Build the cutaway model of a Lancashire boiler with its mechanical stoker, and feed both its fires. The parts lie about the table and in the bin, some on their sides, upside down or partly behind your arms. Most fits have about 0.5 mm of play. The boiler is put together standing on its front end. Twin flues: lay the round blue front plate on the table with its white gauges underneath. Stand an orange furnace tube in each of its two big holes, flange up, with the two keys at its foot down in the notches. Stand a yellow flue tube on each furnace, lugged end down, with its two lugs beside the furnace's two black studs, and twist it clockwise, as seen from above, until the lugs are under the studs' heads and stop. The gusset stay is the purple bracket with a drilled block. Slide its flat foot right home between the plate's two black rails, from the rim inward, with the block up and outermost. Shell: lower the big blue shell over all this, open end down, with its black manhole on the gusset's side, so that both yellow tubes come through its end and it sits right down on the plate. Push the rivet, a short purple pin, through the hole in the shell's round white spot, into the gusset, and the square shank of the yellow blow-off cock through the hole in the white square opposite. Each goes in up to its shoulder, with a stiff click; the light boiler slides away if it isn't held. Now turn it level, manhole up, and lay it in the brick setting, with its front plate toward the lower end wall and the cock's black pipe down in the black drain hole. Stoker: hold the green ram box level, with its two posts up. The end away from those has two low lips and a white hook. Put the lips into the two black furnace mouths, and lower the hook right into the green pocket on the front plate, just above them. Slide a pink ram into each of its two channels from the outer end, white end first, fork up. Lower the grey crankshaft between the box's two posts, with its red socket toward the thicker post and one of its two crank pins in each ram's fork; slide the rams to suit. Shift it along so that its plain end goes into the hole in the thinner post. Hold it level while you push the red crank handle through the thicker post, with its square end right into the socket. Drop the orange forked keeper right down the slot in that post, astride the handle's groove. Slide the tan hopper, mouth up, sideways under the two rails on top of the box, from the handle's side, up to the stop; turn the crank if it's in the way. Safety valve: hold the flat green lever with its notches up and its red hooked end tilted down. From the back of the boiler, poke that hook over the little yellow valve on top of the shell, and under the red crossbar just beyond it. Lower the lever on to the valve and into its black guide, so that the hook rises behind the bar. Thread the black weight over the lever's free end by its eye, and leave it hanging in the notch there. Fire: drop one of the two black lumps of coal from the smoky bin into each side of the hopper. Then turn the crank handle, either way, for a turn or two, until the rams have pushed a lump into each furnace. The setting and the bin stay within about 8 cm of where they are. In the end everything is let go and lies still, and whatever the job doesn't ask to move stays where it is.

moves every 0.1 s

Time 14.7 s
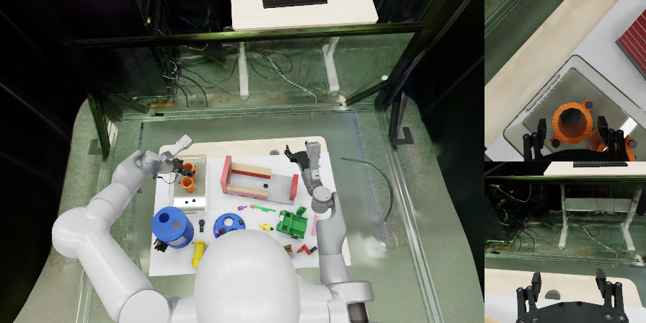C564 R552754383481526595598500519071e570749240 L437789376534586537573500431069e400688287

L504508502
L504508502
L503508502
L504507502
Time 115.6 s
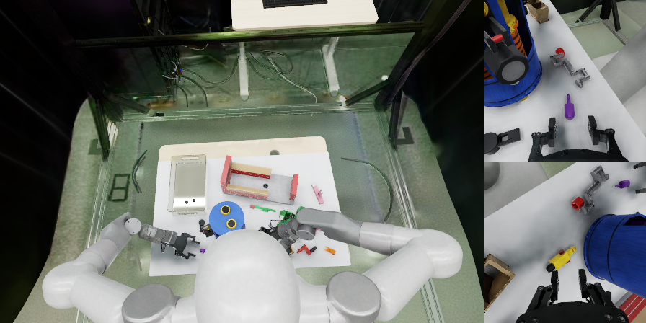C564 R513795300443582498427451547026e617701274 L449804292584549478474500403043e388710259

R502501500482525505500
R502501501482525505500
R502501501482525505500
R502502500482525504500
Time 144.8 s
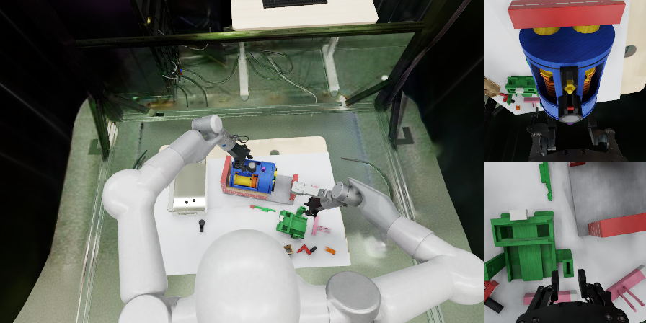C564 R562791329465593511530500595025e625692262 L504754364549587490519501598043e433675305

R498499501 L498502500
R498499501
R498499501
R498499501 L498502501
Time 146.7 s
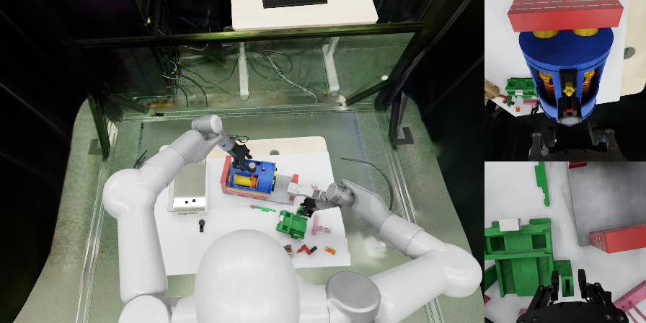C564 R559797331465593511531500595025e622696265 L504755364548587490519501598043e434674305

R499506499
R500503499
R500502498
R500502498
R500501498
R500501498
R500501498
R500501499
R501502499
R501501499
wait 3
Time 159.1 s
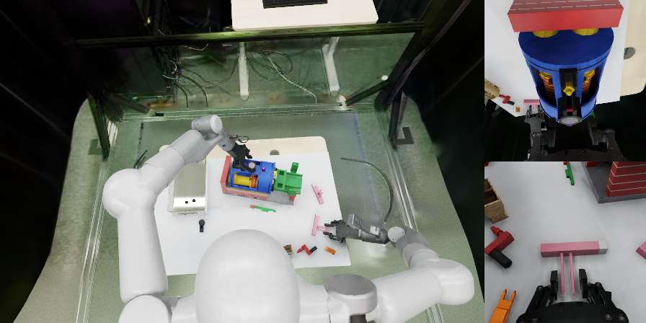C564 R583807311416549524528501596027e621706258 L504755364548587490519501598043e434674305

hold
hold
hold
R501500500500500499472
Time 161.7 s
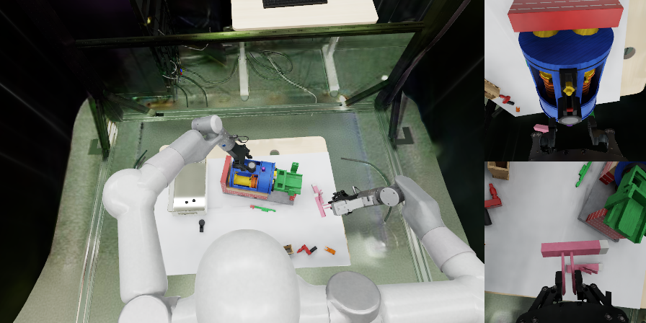C564 R583773329451586513465467588016e629681249 L504755364548587490519501598043e434674305

R495491525513483481490
R494494524512482481490
R495496525512482480490
R494497525513482480490
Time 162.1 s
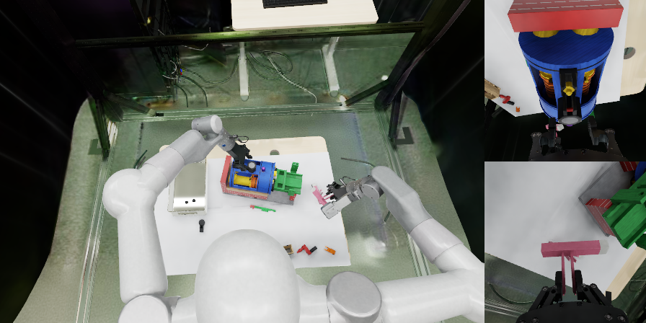C564 R583772338475595519435469569016e628683254 L504755364548587490519501598043e434674305

R494497524513482481490
R494497523512482481490
R495497523512483480490
R495498522512483480490e494515513
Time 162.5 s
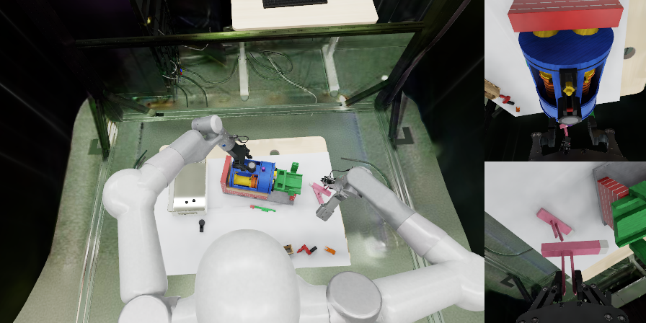C564 R582771348497594534412481544016e626687260 L504755364548587490519501598043e434674305

R495500521512482480490e494516512
R493502518509484483490
R492502515508486485490
R488504511505491491490
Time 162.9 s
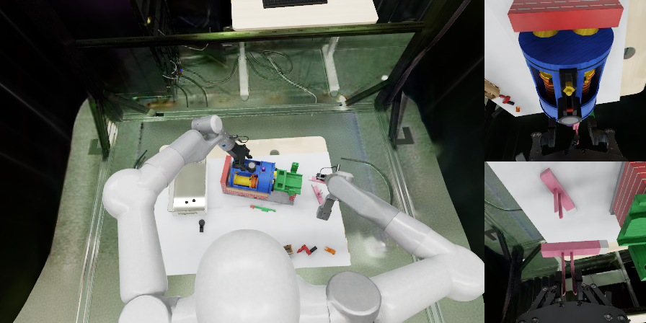C564 R580771356510587548403499523016e624692264 L504755364548587490519501598043e434674305

R482507506502496496490
R488505503
R495503500
hold
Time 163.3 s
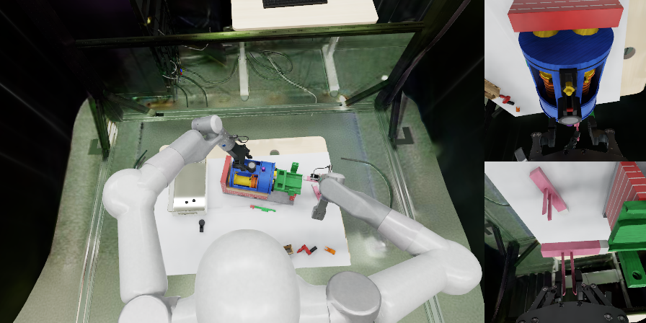C564 R576772357511586549402501520016e622694267 L504755364548587490519501598043e434674305

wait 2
R496501501
R491500502499500501490
R486500503
R483500505
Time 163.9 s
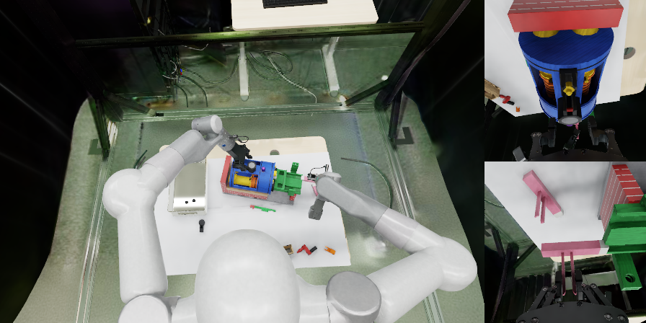C564 R572773357511587548402501521016e620696269 L504755364548587490519501598043e434674305

R478500506
R476500506
R476500505
R476500505
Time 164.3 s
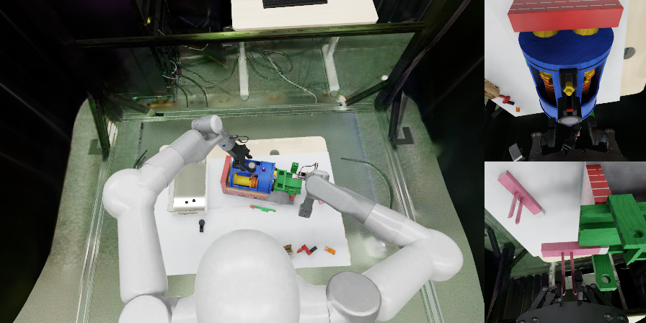C564 R563773359511587548402500521016e616699275 L504755364548587490519501598043e434674305

R475500505
R475500506
R485500503e492497513
R487500503e493495512
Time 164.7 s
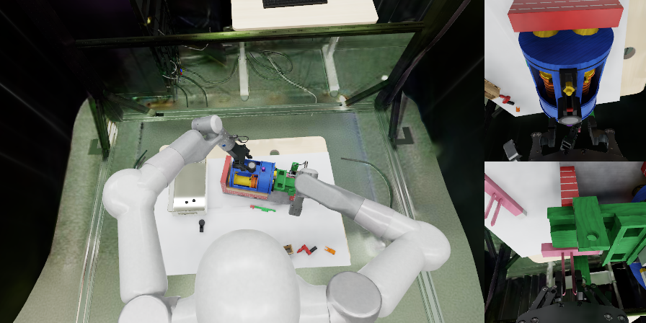C564 R555773361510587548402500521016e612701280 L504755364548587490519501598043e434674305

R487500503
R484500503
R492500502
R493500502
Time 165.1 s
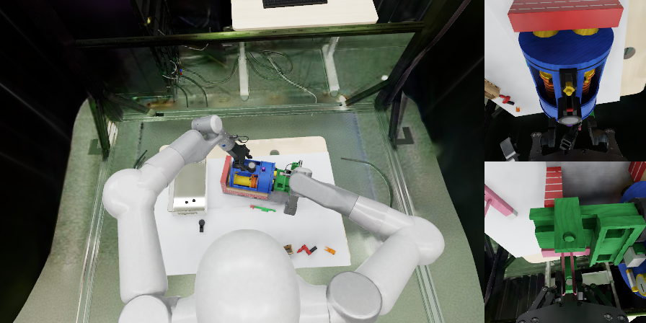C564 R551773362510587548402500520016e609701284 L504755364548587490519501598043e434674305

R493500502e496492509
R491500502e495491510
R492500502
R492500502
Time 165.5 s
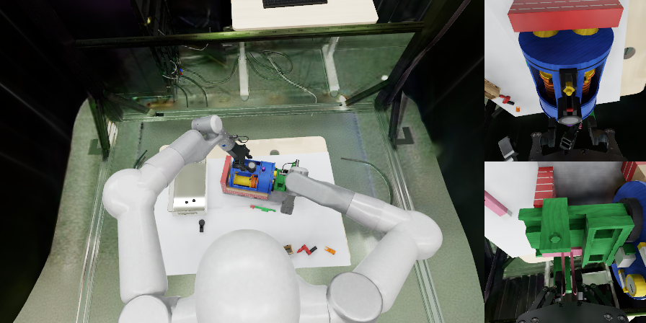C564 R548773363510587548402500520016e608699286 L504755364548587490519501598043e434674305

R492500501
R495500501e496492507
R498500500e498491505
hold
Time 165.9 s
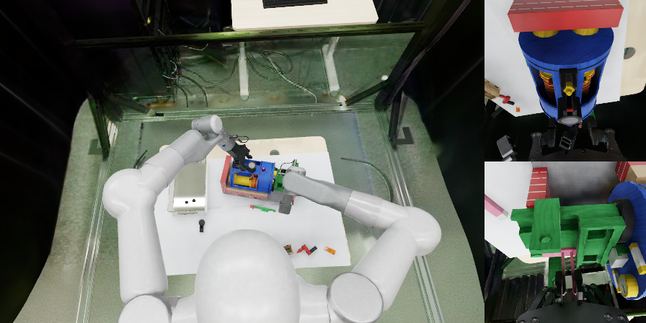C564 R546773363510587548402500520016e607698288 L504755364548587490519501598043e434674305

hold
hold
R500500500500500500514
R500500500500500500510
R500500500500500500508
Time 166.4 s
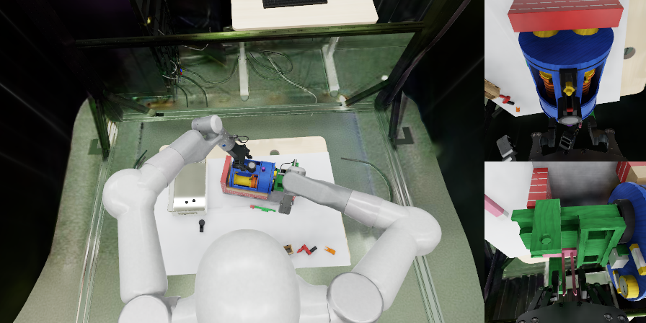C564 R546773363510587548402500520025e607697288 L504755364548587490519501598043e434674305

hold
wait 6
R499491495
R498482490
R503477489499505502500
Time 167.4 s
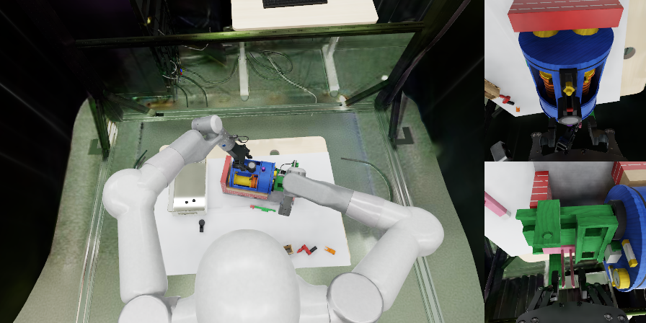C564 R546769360510588547402500522025e608696288 L504755364548587490519501598043e434674305

R509477490497509503500
R520480492495517506500e509479497
R528483493493524508500e510476495
R536486495491527508500
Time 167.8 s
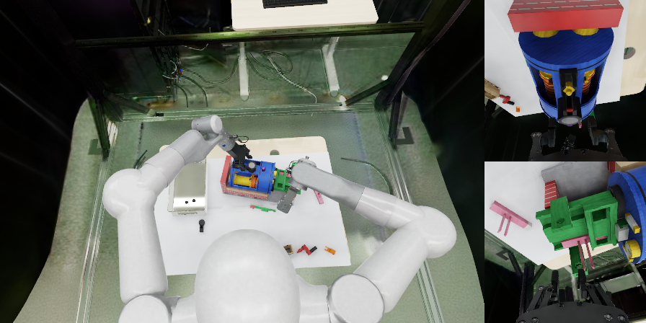C564 R554763355513593535412494547025e611689286 L504755364548587490519501598043e434674305

R536491494490528509500
R537497494491528509500
R537501494491528508500
R536520492490527508500
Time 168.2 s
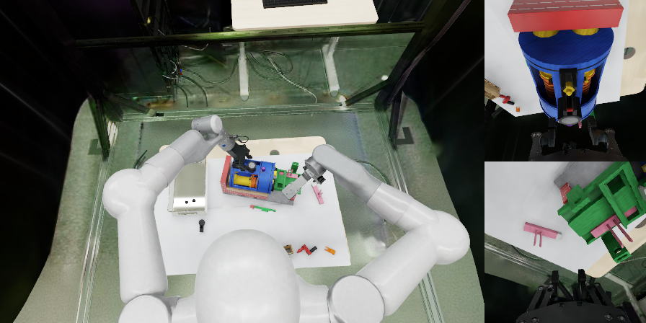C564 R567763352509598516438493578025e615686282 L504755364548587490519501598043e434674305

R535536493490526508500
R531554491490524508500e501507497
R527560492492521507500e498510501
R523549493494515503500
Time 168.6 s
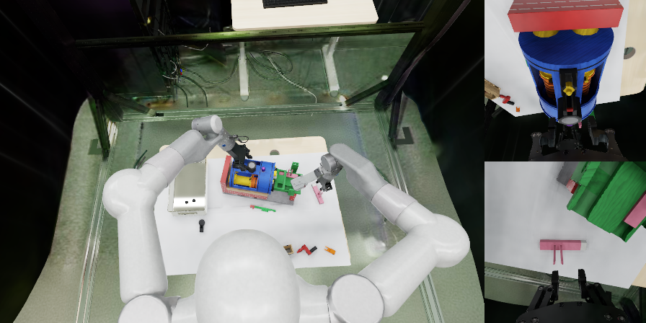C564 R578782349501600503466498594025e615689281 L504755364548587490519501598043e434674305

R516538493495511503500
R507520496497506502500
R503507497
hold
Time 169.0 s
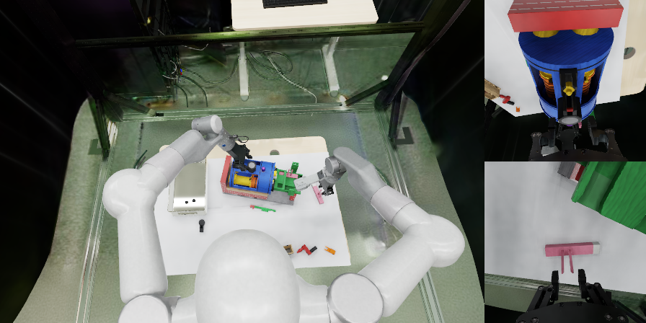C564 R581789348499600499473500596025e614692281 L504755364548587490519501598043e434674305

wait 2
R500507500
R500513500
R500515499
R500512498
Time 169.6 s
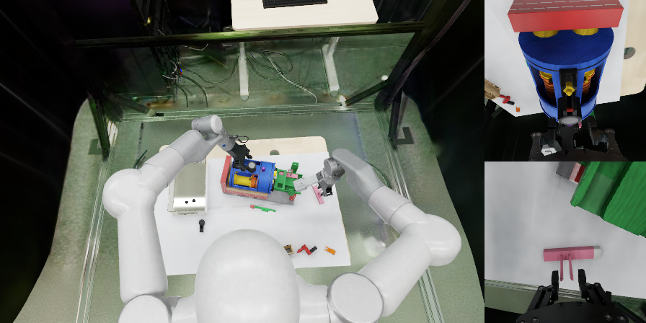C564 R581793348499600500474500596025e613693282 L504755364548587490519501598043e434674305

R500510498
R501509499
R501509499e497497505
R501509499e497497505
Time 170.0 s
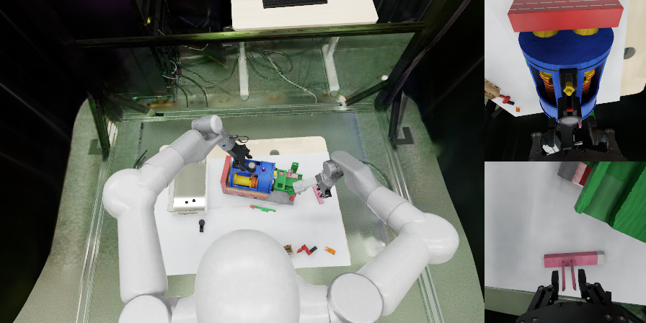C564 R581797348499600499474501596025e613693283 L504755364548587490519501598043e434674305

R502507500
R501504500
R500503499
hold
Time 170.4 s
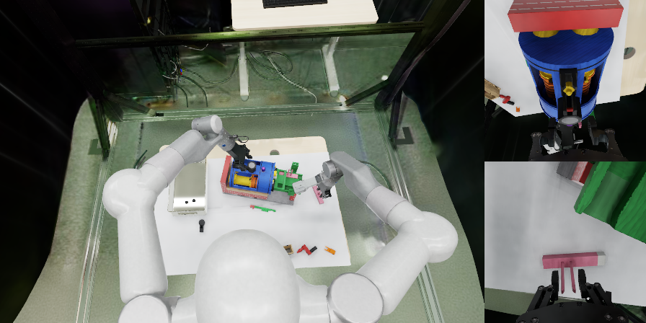C564 R581798348499600499473500596025e612693284 L504755364548587490519501598043e434674305

hold
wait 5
R500500500500499500475
R500500500500499500475
R500500500500500500485
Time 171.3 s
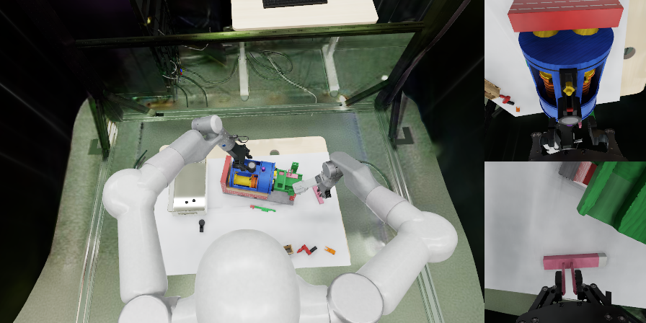C564 R581798348499600499473501596016e612693284 L504755364548587490519501598043e434674305

R501500500500500499484
R501500500500500499484
hold
R501500500
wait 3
R500490500
R500480500
R500474502501496501490
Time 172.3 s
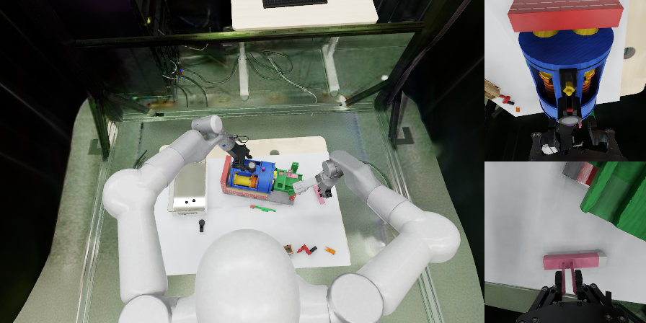C564 R581794347500600498471502596016e613691283 L504755364548587490519501598043e434674305

R499473502501492501490
R498476500501484501490
R496480499501477501490
R497482496500474500490
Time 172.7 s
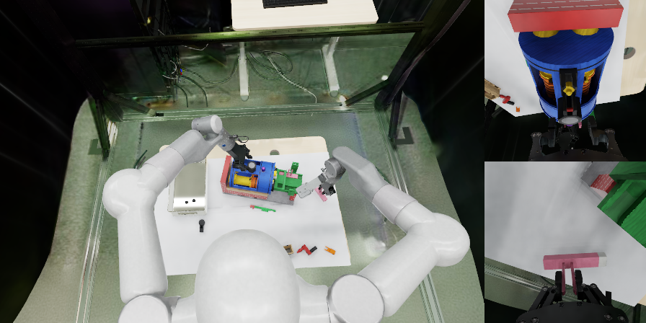C564 R580786346500600498447501585016e615687281 L504755364548587490519501598043e434674305

R497482496500472500490e503484498
R497481496501471501490e504483498
R498480497501471500490
R497480497501471500490
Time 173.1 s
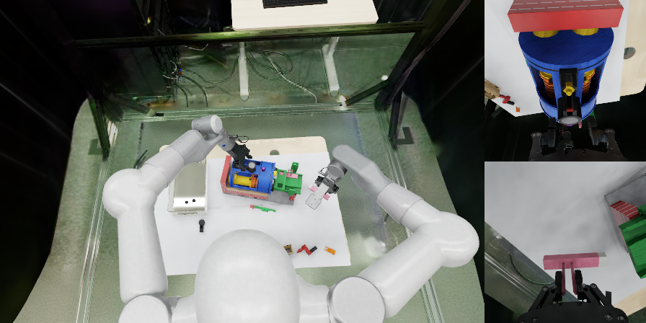C564 R579779344501600499417501556016e617682280 L504755364548587490519501598043e434674305

R496481496500471501490
R496483496500474501490
R495485498501477500490
R488493501501486501490
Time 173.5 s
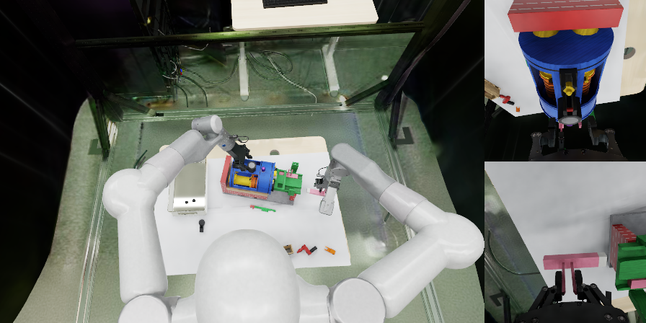C564 R577774342501600499403502524016e617680280 L504755364548587490519501598043e434674305

R483500503500494501490
R487501502e494495509
R495500501e497494504
R500498502
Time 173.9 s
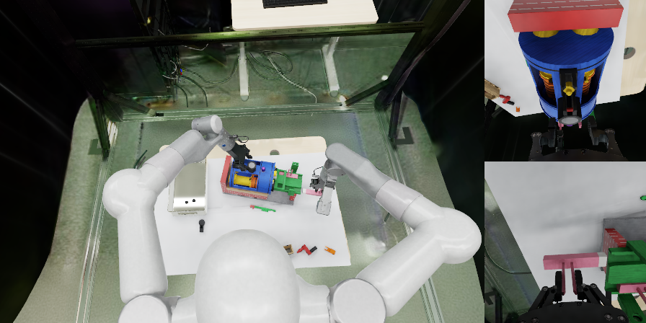C564 R573774343501600499402502520016e616679282 L504755364548587490519501598043e434674305

R498498502
R498499501
R499499501
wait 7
R495499501
R490498502
R484499504
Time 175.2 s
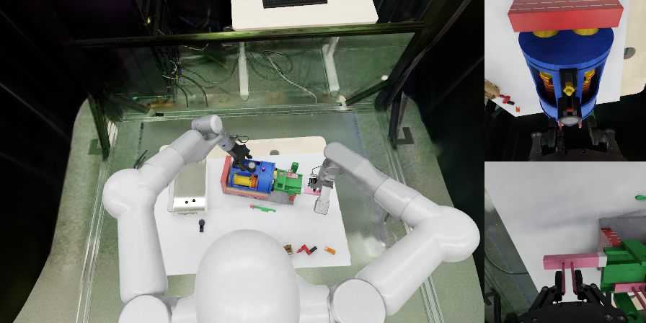C564 R571774343501600499402501520016e614679283 L504755364548587490519501598043e434674305

R481500505
R478501505
R476501504e486493516
R477501504e486491516
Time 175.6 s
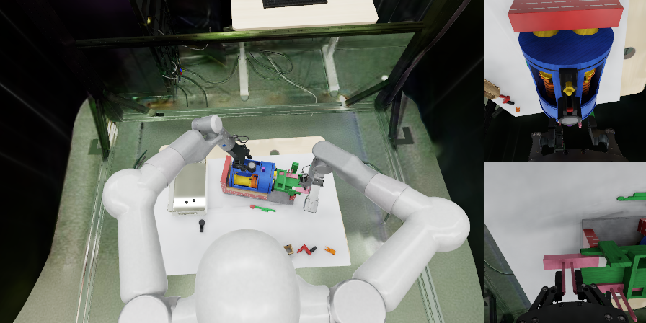C564 R562774345500600499402500520016e610678288 L504755364548587490519501598043e434674305

R482500505
R486500504
R492501501
R494501501
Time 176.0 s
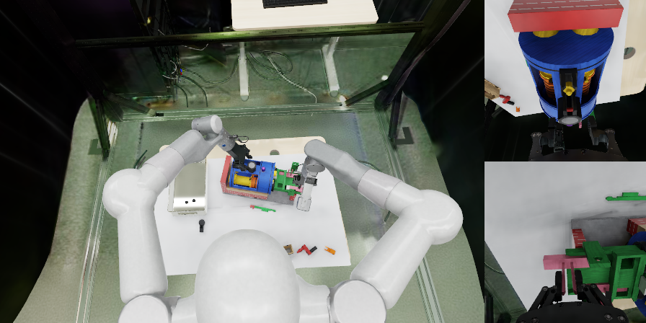C564 R557774346500600499402501520016e607676292 L504755364548587490519501598043e434674305

R493501501e493492506
R492501501e492491507
R494499502
R493500502
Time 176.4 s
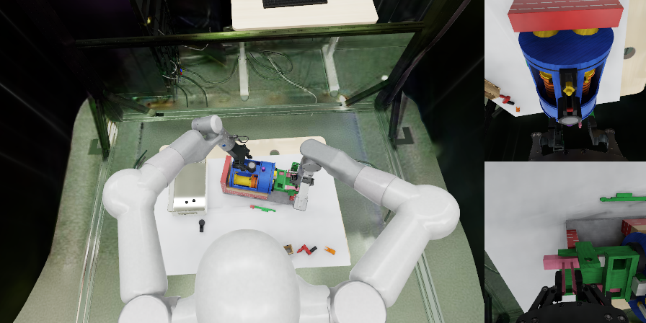C564 R554774347501600499402501520016e604675294 L504755364548587490519501598043e434674305

R492500502
R494500501
R497500500
R499500500e497494502
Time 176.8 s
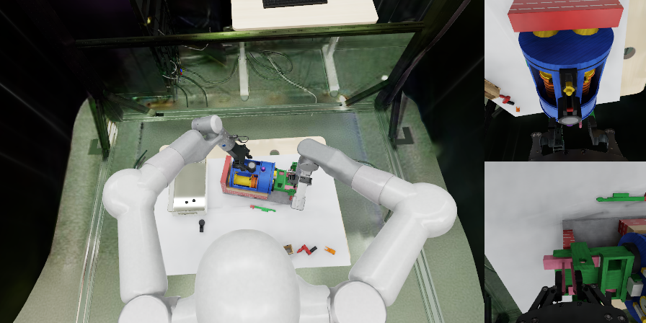C564 R552774347501600499402501520016e603674295 L504755364548587490519501598043e434674305

Re497494502
hold
hold
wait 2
R500501500500501500514
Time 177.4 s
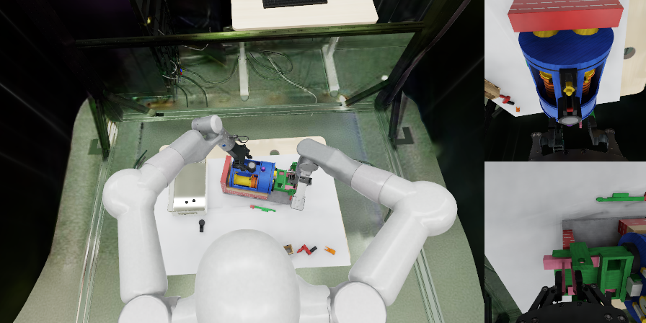C564 R552774347501600499402501520016e602673295 L504755364548587490519501598043e434674305

R500500500500500500509
R500500500500500500507
hold
hold
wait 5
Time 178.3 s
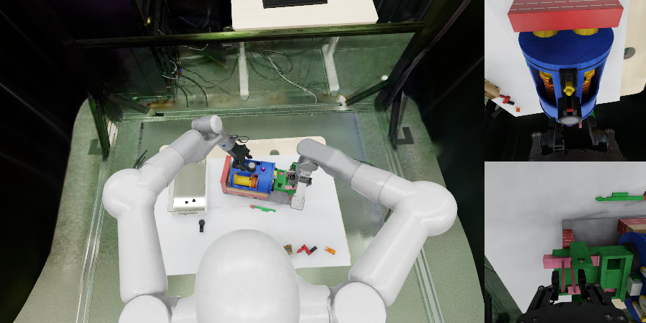C564 R552774347501600499402501521024e603673295 L504755364548587490519501598043e433674304

R500491500 L491490497497495500481
R500481500 L483481495495490501481
R499475497502503499500 L474472491492482501487
R499476493503505499500 L473470485489477501500
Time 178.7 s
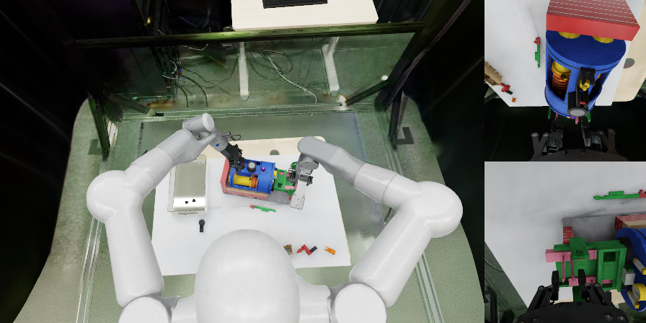C564 R552767346502600500403502524024e604670293 L496748360549587490499511599025e425670302

R497482481505511497500 L481485476488475502500
R497487473507517495500e509481488 L493501469487474502500
R509498462508519495500e515483481 L502514460486475501500
R526505459509520494500 L504519459486474501500
